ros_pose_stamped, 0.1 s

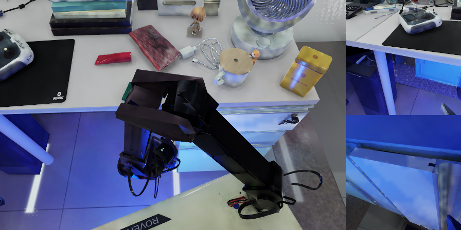R 256 -198 -74, 53 -70 -47, 29 -37 88, 87. L 235 301 108, 98 5 -21, 4 -100 -6, 87. Camera -38 -58 597, 48 -19 -86, -37 -93 0
right_pose: {position: {x: 0.2555, y: -0.1984, z: -0.0745}, orientation: {x: 0.812, y: 0.277, z: 0.162, w: 0.488}}
right_gripper: {position: 0.0872}
left_pose: {position: {x: 0.2354, y: 0.3011, z: 0.1080}, orientation: {x: -0.779, y: 0.003, z: -0.626, w: 0.035}}
left_gripper: {position: 0.0872}

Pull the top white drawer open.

right_pose: {position: {x: 0.2568, y: -0.1997, z: -0.0740}, orientation: {x: 0.811, y: 0.277, z: 0.163, w: 0.490}}
